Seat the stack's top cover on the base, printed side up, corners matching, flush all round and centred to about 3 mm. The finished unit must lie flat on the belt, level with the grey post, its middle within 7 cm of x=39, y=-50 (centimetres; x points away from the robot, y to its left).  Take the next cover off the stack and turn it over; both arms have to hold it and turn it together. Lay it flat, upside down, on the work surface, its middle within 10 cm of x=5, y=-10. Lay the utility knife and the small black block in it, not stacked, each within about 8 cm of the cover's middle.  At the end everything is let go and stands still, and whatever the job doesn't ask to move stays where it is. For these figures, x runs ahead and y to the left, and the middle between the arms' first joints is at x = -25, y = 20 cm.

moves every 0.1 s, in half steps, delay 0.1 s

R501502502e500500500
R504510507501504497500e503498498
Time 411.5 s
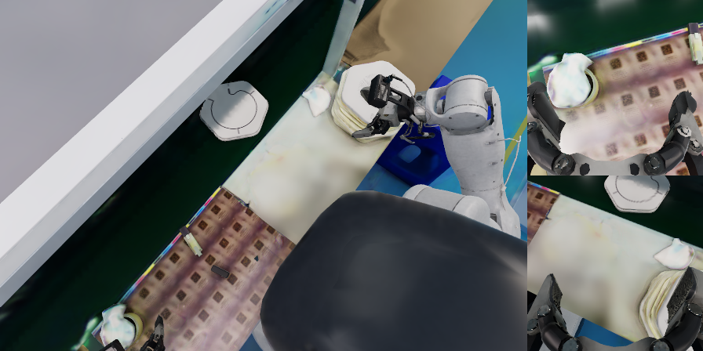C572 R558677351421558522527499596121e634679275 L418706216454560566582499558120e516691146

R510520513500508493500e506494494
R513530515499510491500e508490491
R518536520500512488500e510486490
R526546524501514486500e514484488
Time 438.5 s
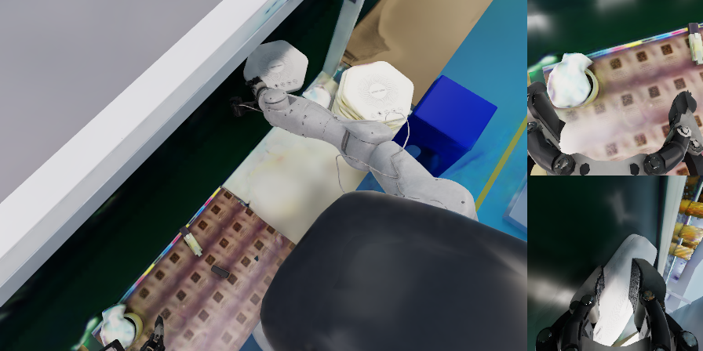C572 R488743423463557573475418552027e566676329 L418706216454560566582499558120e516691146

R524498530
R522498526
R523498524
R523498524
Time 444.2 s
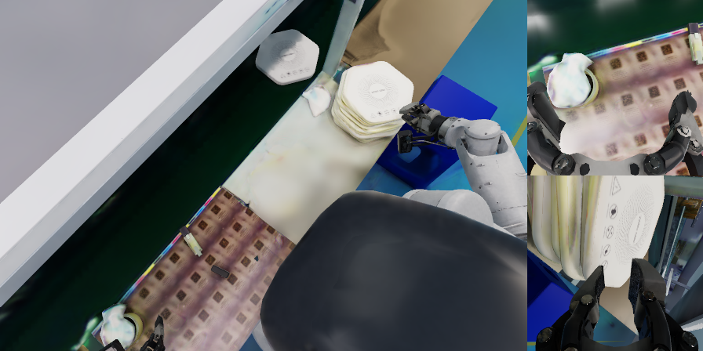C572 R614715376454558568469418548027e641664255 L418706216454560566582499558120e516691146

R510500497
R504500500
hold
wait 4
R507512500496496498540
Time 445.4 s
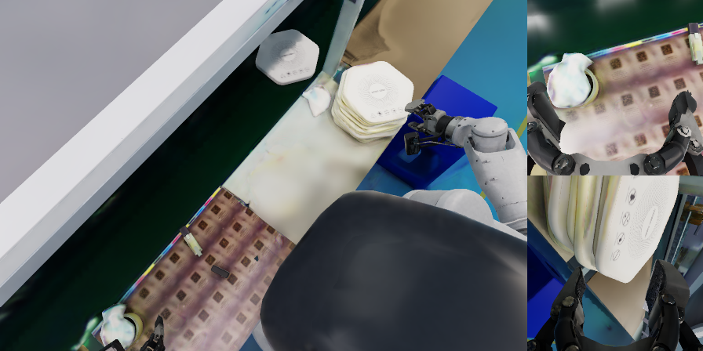C572 R618718375453562563463421549076e643662258 L418706216454560566582499558120e516691146

R506520503496494498505
R506524503496492498500
R511530503494490497500e512484532
R509528504494488497500e511484535
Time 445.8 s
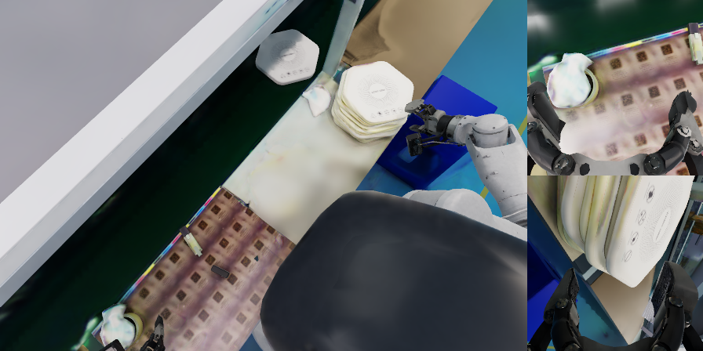C572 R620722376450564558458423549086e644661262 L418706216454560566582499558120e516691146

R507532500495492496500
R504532502
R501532502
R499528503
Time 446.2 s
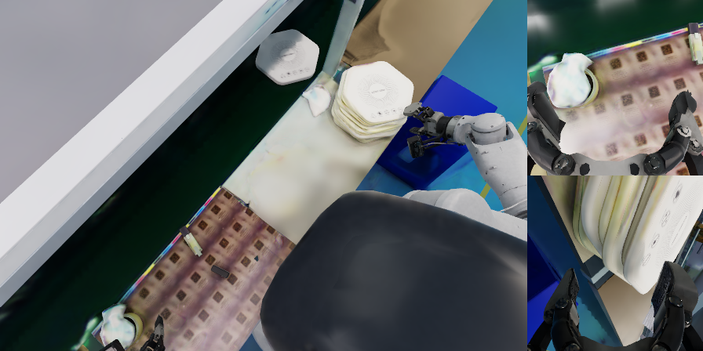C572 R622728376449567554454426549086e645660267 L418706216454560566582499558120e516691146

R498526501
R498522501
R502516499
R502512496
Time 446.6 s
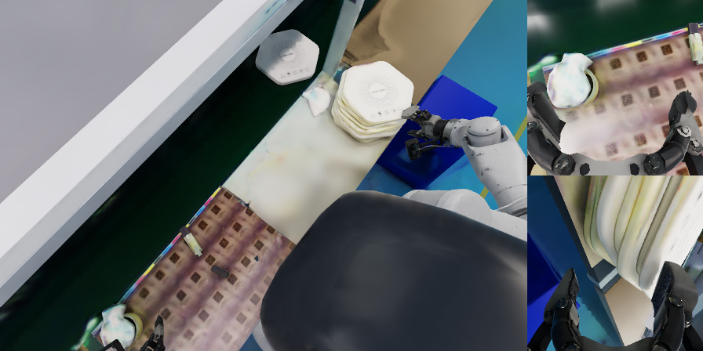C572 R623733376449567555454426549086e644661268 L418706216454560566582499558120e516691146

R507506489
R514506480
R521506476
R524504477
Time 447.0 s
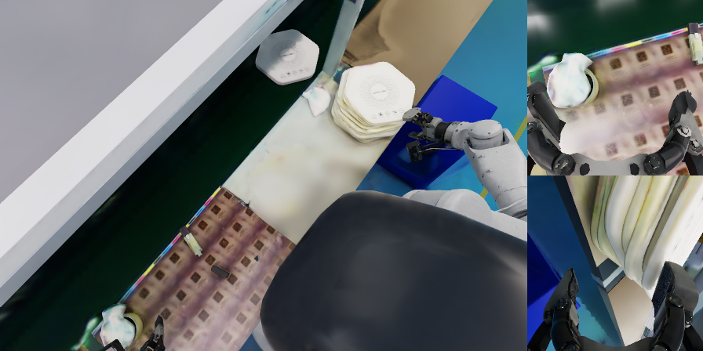C572 R624733374449566555454425548087e644661267 L418706216454560566582499558120e516691146

R515504487
R514504488
R514502485
R514504485
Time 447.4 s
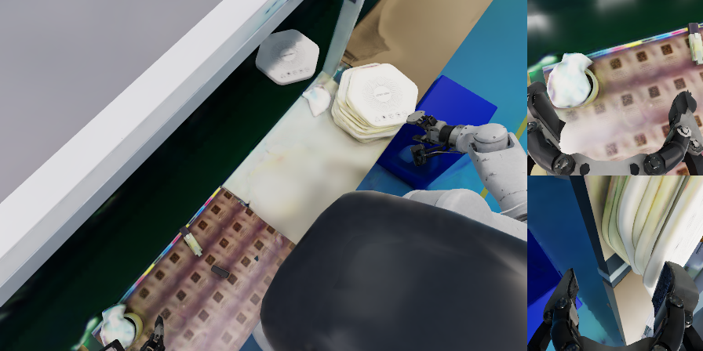C572 R627733371449566555454425548087e645660265 L418706216454560566582499558120e516691146

R513504486
R513502486
R514502485
R510502490
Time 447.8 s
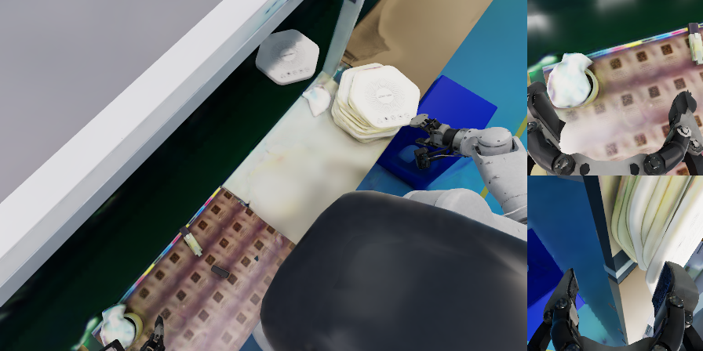C572 R629734369449567555454425548087e645660263 L418706216454560566582499558120e516691146

R508502491
R508500491
R510500490
R509502492
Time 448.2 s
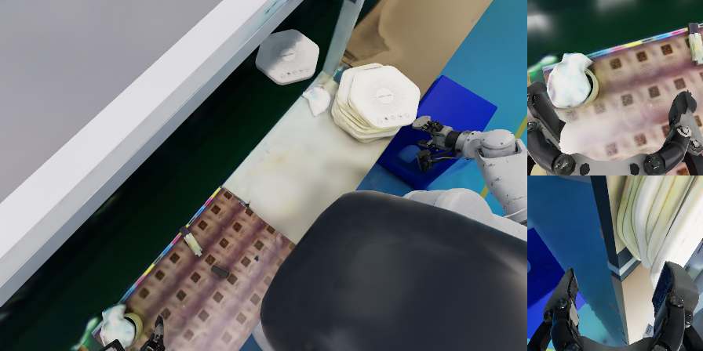C572 R631734367449567555454425549087e645659262 L418706216454560566582499558120e516691146

R508502493
R504500495
R501484497511500512500
R500468500525500523500
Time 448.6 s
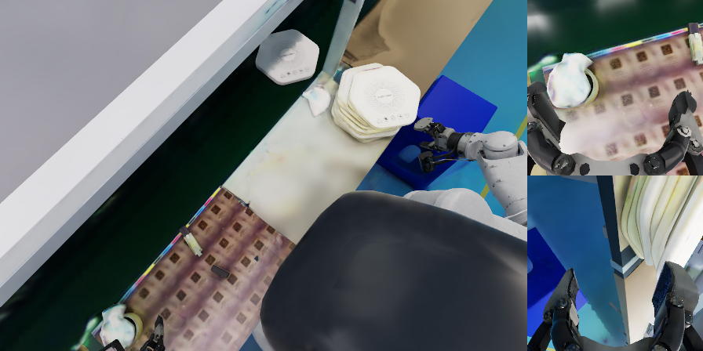C572 R632733366448565555455424547087e644659261 L418706216454560566582499558120e516691146

R503480501516502516500
R502496503506502506500
R496496505
R498498504
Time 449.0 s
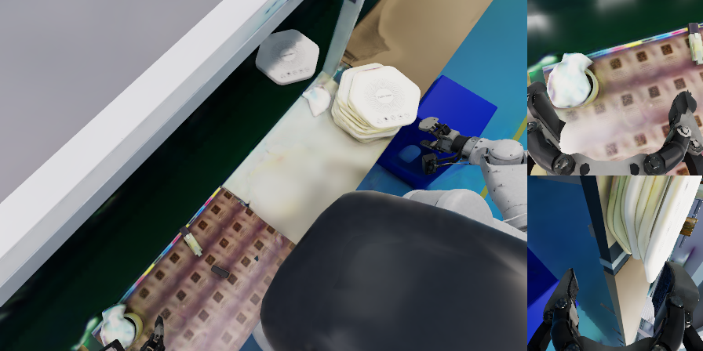C572 R633730365443556561462417540087e643662259 L418706216454560566582499558120e516691146

R497498502
R497498502
R497498502
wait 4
R493504508495500496500
R485508518491500492500
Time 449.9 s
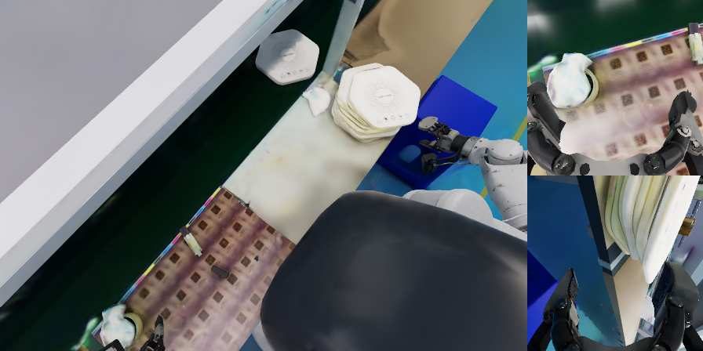C572 R632730366443555561462417541087e643662259 L418706216454560566582499558120e516691146

R479508519489498488500
R481508515490498490500
R484510512491498492500
R486512512491498492500
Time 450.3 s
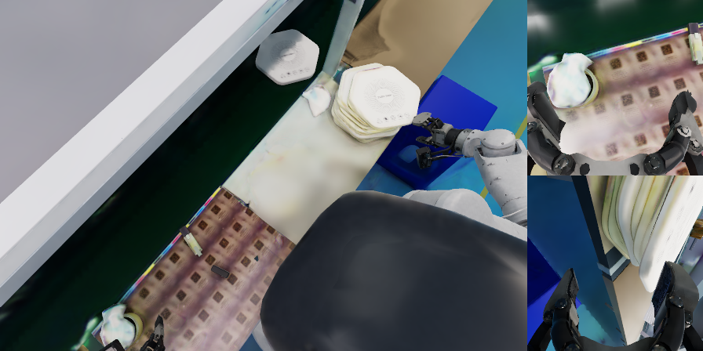C572 R629731370447563557458422546087e644661262 L418706216454560566582499558120e516691146

R487510510493498492500
R495510503
R500512496
R508512491
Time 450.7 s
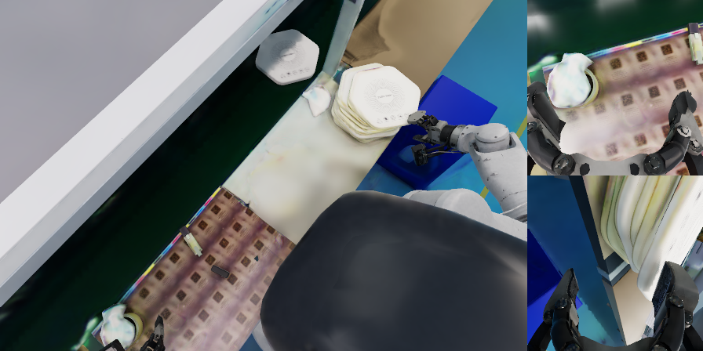C572 R627733371449566555455425548087e645660265 L418706216454560566582499558120e516691146

R510508490
R512506489
R511506487
R513506486
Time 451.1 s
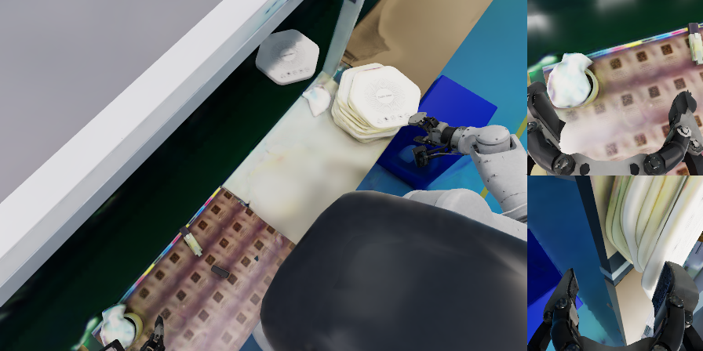C572 R628733370449566555455425548087e645660264 L418706216454560566582499558120e516691146

R514504488
R512504489
R512504489
R509488492510500510500
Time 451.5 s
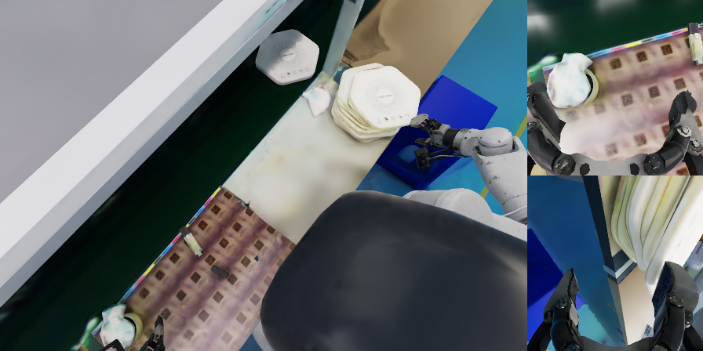C572 R629734369449566555455425548087e644660263 L418706216454560566582499558120e516691146

R507472496522500522500
R506482499514504517500
R504498500503504505500
hold
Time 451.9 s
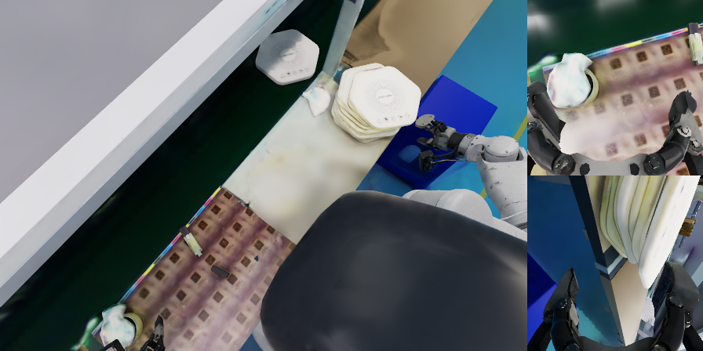C572 R630730368443555561463417540087e643663260 L418706216454560566582499558120e516691146

hold
hold
R495482507513500511460
R487464514525500523460
R489478513523500524460
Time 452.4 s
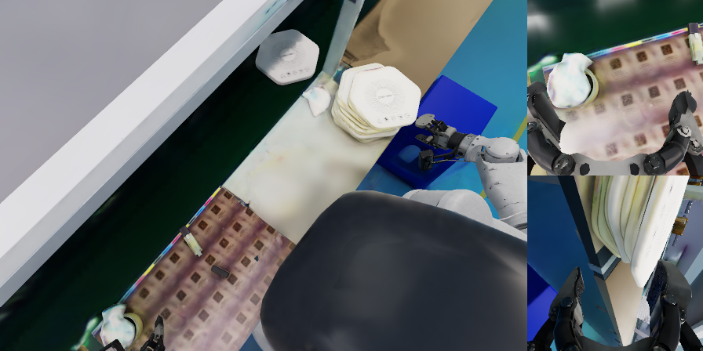C572 R629727369440548564467412535065e642665260 L418706216454560566582499558120e516691146

R493494511517500518470
R493502508515502514482
R492504507511500512493
R493506504510500513500
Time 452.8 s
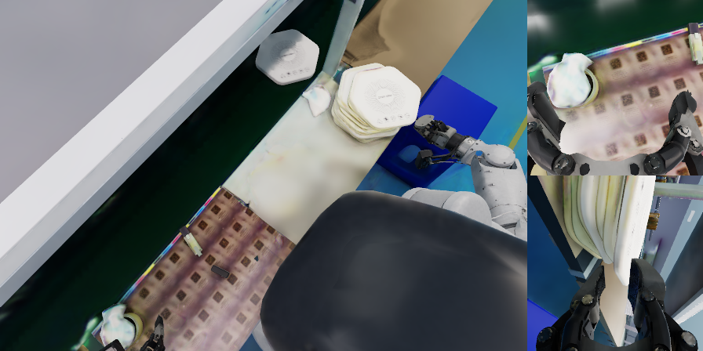C572 R627725371435531569478405522026e638671262 L418706216454560566582499558120e516691146

R494504506510500510500
R492504507510500510500
R492504507510500510500
R492504507510500510500
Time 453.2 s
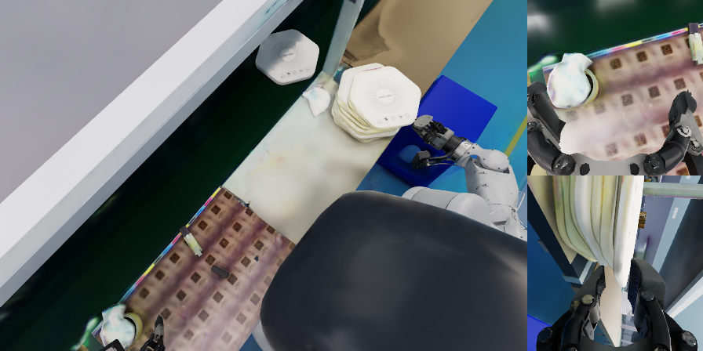C572 R626725372433520572486402515026e636676264 L418706216454560566582499558120e516691146

R493504504507500508500
R494502506507498508500
R494500506509498508500
R492500507510500510500
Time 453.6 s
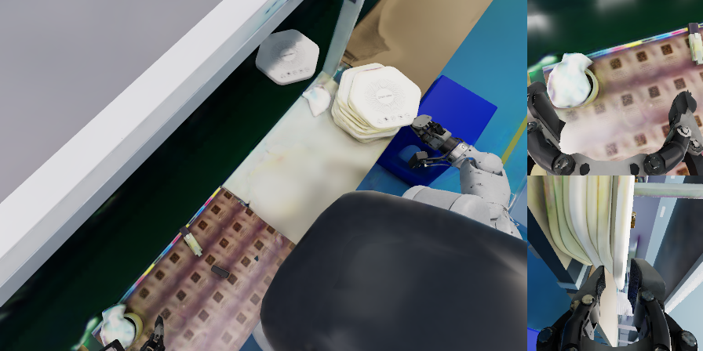C572 R626725373432512573492401508026e633679267 L418706216454560566582499558120e516691146

R492500507509500511500
R492500507509500511500
R494500506509500508500
R495502503505500504500
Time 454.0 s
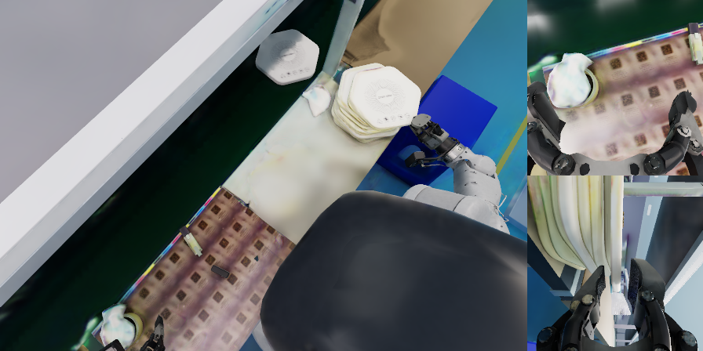C572 R624725374432501573499400501026e630683270 L418706216454560566582499558120e516691146

hold
hold
hold
R498500501500498500474
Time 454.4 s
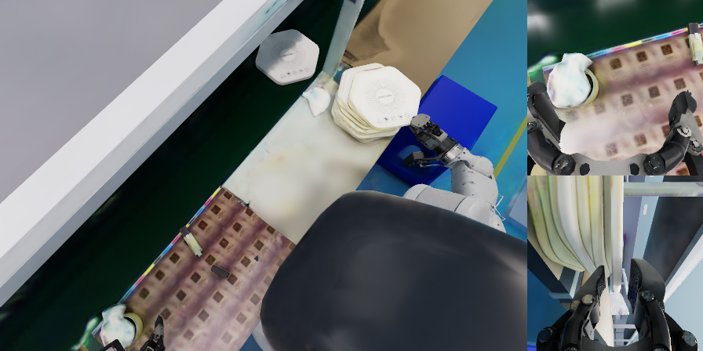C572 R624725375432500573500400500026e630684271 L418706216454560566582499558120e516691146

R498500501500498500474
R500500500500500500487
R500498500500500500491
R496480493500500500491
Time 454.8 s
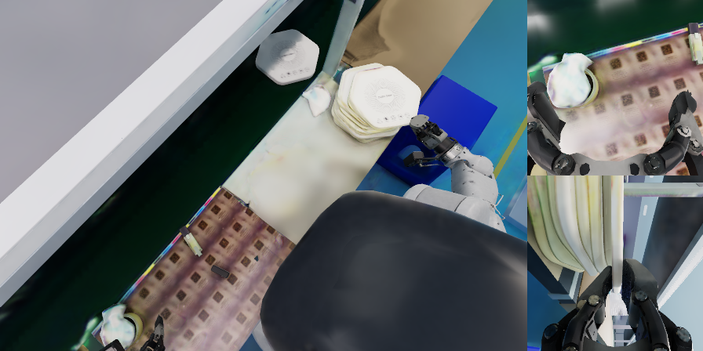C572 R624724375432499573500400500010e630683271 L418706216454560566582499558120e516691146

R493462488500500500490e521474460
R481436472e524462430
R468422456
R479448468
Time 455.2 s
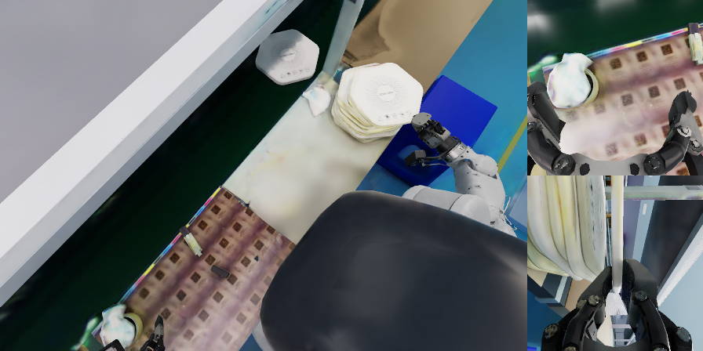C572 R621716372432499573501400500010e633680263 L418706216454560566582499558120e516691146

R496480489
R503496501
R503498501
R503498501
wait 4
R484496505500496500490e503500505
R437484518502484503490e504502523
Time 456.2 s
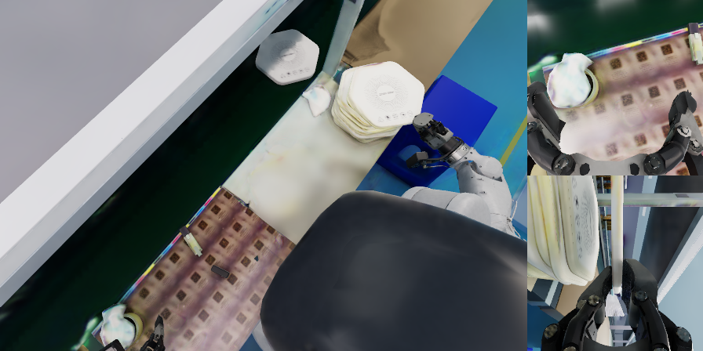C572 R619711369432499573500400500010e634677258 L418706216454560566582499558120e516691146

R368466535508468509490e506508550
R301444539512452514490e505512576
R251422524514440517490e502510596
R222404490514428517490e499502614
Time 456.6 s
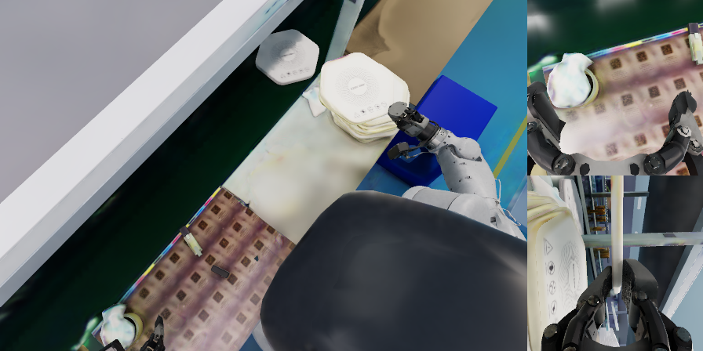C572 R590703375416491554507400495010e634678268 L418706216454560566582499558120e516691146

R212394445515420514490e493494624
R223390397513416511490e487482630
R249396349513414506490e482468633
R291412311512414500490e477454629
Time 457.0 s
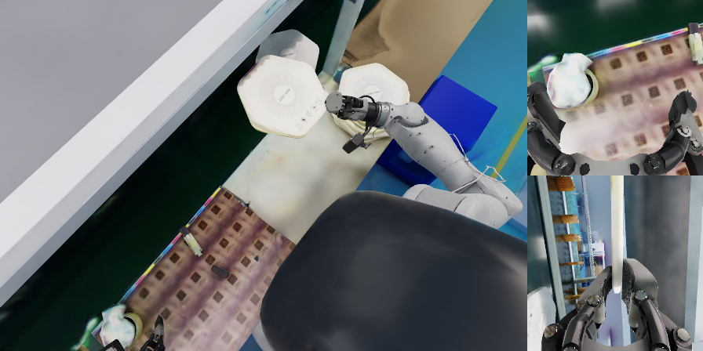C572 R535683362402481501519402494010e633675292 L418706216454560566582499558120e516691146

R344434290509418495490e474442619
R395456286506424490490e471432607
R440478297504432484491e472426592
R478494319504442479491e472424576
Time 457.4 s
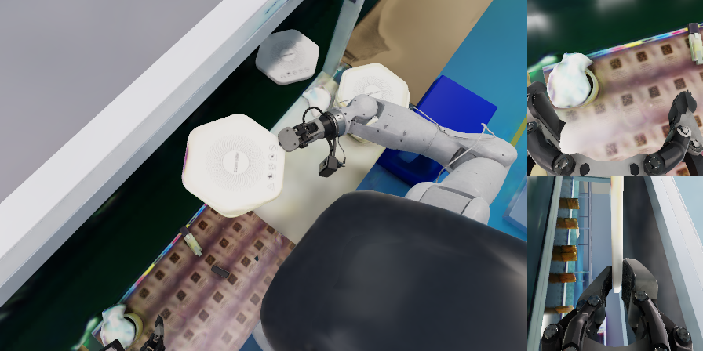C572 R506671321415486449517401499010e628664315 L418706216454560566582499558120e516691146

R505504349504452479491e477428560
R517510382502462480491e479438544
R519508417501474486491e485452530
R514504453499486491491e491470517
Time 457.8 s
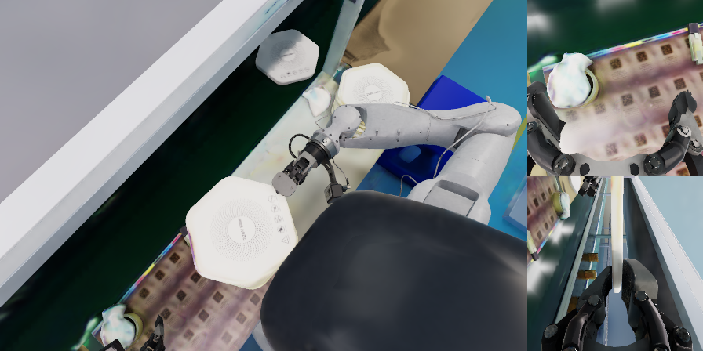C572 R507672293434498425503400500010e624651326 L418706216454560566582499558120e516691146

R508502482500494496491e497486506
R502502496
hold
hold
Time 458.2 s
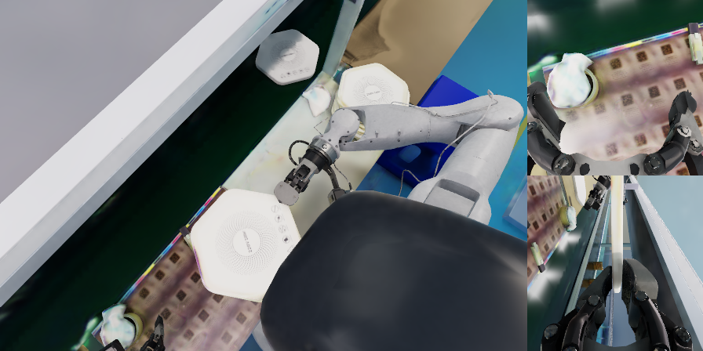C572 R508672289437500422500400500010e623648328 L418706216454560566582499558120e516691146

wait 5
L498498501e499500498
L493494504502500503500e495500496
L483488510502500508500e489498493
L475484512503498512500e483496487
L468476516505498516500e477494483
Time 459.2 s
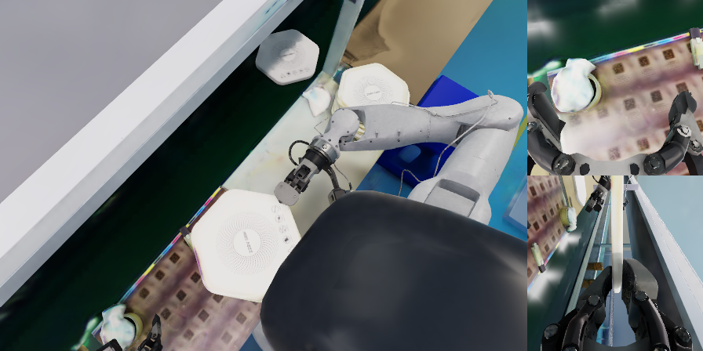C572 R508672289437500422500400500010e623648328 L415704218451557566581501558120e515691144

L464470521504500519500e472494479
L459464526504502523500e465492479
L457454529507502528500e463490475
L458448531506502531500e459486473
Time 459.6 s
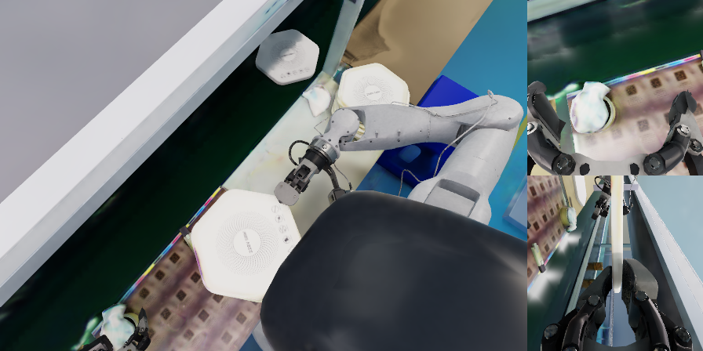C572 R508672289437500422500400500010e623648328 L407697222443546568580512559120e509689140

L461444536507504535500e453484471
L466436541507508540500e452480472
L474432543506510543500e449478472
L483426547505514545500e446474471
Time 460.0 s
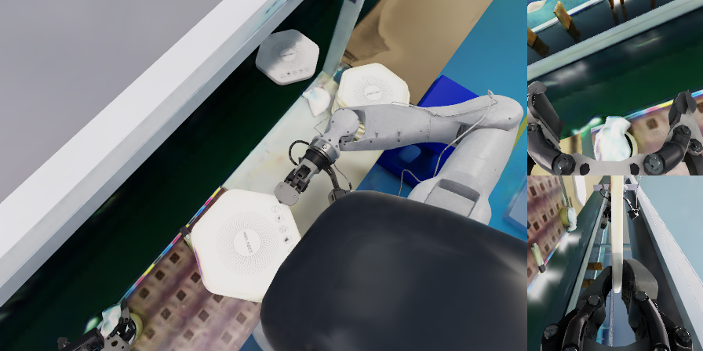C572 R508672289437500422500400500010e623648328 L399684229435525572576530557120e500685135

L497426550506518547500e445470472
L511424551506520550500e446466474
L528430553504524551500e447464475
L545434555503528554500e446460478
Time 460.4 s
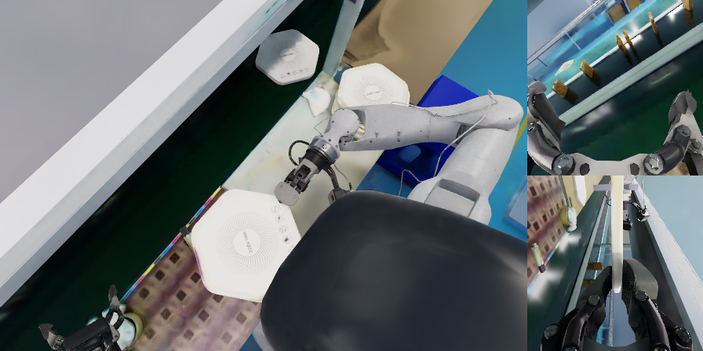C572 R508672289437500422500400500010e623648328 L400667239441498581568554550120e489679129

L562444552503532554500e447458480
L578456547502538552500e448456482
L590470540499540551500e449454483
L600484533497542550500e453452486
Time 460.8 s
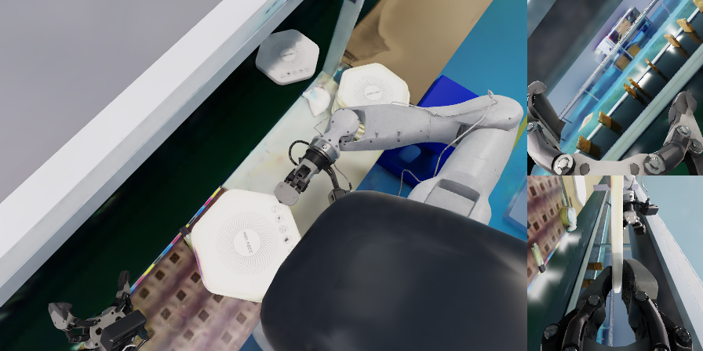C572 R508672289437500422500400500010e623648328 L414655249468477592552577537120e479671125

L608500523496544549500e455452489
L610514510495546544500e458452492
L610528499493546541500e462452494
L603538487491546537500e466454494
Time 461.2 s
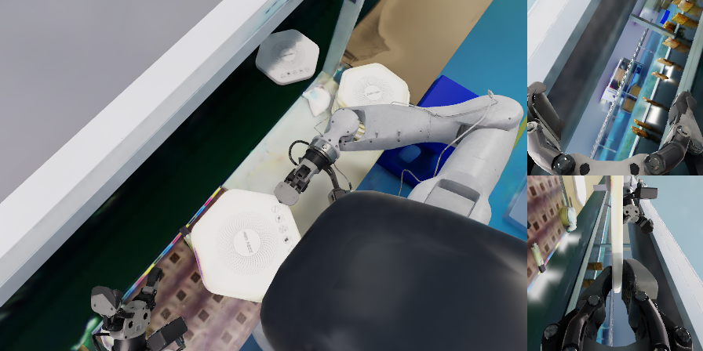C572 R508672289437500422500400500010e623648328 L437655253508474596532592522120e470661123

L595544477489544534500e470456496
L583548468490540531500e473460497
L575548461490538527500e478462499
L562548460490534522500e481466499
